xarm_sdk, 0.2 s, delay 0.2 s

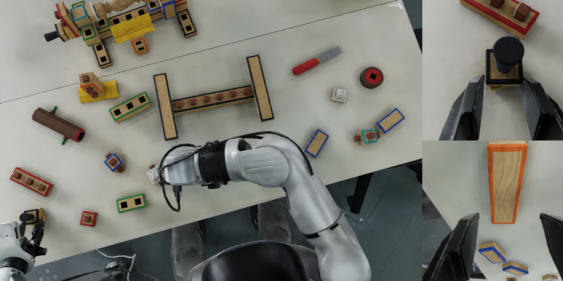R 208 4 54, -2 -25 -97, 100 -10 0, 52. L 186 432 31, 69 -5 -72, -8 -100 0, 31. Camera 146 32 834, 16 -4 -99, -22 -98 0
right.set_servo_cartesian([208.2, 4.3, 53.5, 179.8, 14.5, 84.5])
right.set_gripper_position(537)
left.set_servo_cartesian([186.2, 431.7, 30.6, -179.8, -43.9, -4.7])
left.set_gripper_position(320)

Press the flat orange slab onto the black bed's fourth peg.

right.set_servo_cartesian([207.2, 1.5, 45.1, 179.5, 14.5, 84.4])
right.set_gripper_position(525)
left.set_servo_cartesian([186.9, 431.3, 31.4, -179.8, -44.0, -4.7])
left.set_gripper_position(0)
